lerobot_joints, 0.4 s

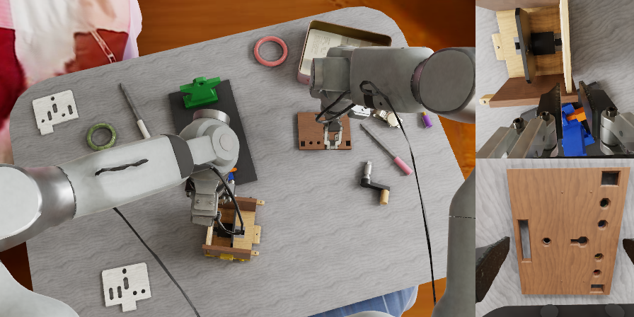R joints -136 -71 47 76 -100 21 30, 525 -263 42, 0 -1 -100, -97 25 -1, 100. L joints 133 73 -82 -101 9 -32 51, 397 38 148, 0 1 -100, 37 93 1, 17. Camera 106 63 1254, 31 -9 -95, -26 -97 0
{"right_j1.pos": -135.6, "right_j2.pos": -71.0, "right_j3.pos": 46.5, "right_j4.pos": 76.1, "right_j5.pos": -100.5, "right_j6.pos": 20.8, "right_j7.pos": 29.9, "right_grip.pos": 100, "left_j1.pos": 132.8, "left_j2.pos": 72.7, "left_j3.pos": -81.6, "left_j4.pos": -101.0, "left_j5.pos": 9.4, "left_j6.pos": -32.3, "left_j7.pos": 50.6, "left_grip.pos": 17}

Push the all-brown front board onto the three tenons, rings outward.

{"right_j1.pos": -137.3, "right_j2.pos": -70.2, "right_j3.pos": 48.3, "right_j4.pos": 75.2, "right_j5.pos": -101.9, "right_j6.pos": 21.5, "right_j7.pos": 29.6, "right_grip.pos": 100, "left_j1.pos": 132.8, "left_j2.pos": 72.7, "left_j3.pos": -81.6, "left_j4.pos": -101.0, "left_j5.pos": 9.4, "left_j6.pos": -32.3, "left_j7.pos": 50.6, "left_grip.pos": 17}
